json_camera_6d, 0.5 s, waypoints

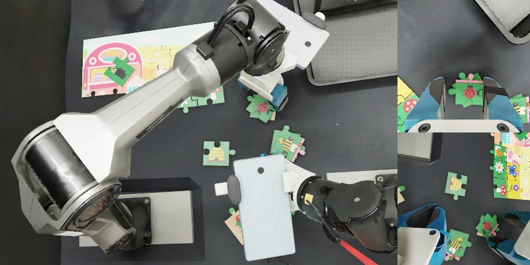R 102 75 664, -37 -8 92, -12 -98 -13, 0. L 129 -77 695, 24 10 97, 79 56 -25, 57. Camera 703, -16 -21 -96
{"right": {"position": [0.102, 0.075, 0.664], "rotation": [-0.920, 0.159, -0.358, -0.119, -0.984, -0.134], "gripper": 0.000}, "left": {"position": [0.129, -0.077, 0.695], "rotation": [0.561, -0.826, -0.056, 0.793, 0.556, -0.250], "gripper": 0.057}}

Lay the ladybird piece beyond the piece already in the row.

{"right": {"position": [0.102, 0.075, 0.664], "rotation": [-0.920, 0.159, -0.358, -0.118, -0.984, -0.133], "gripper": 0.000}, "left": {"position": [0.139, -0.069, 0.703], "rotation": [0.588, -0.808, -0.027, 0.779, 0.575, -0.252], "gripper": 0.058}}
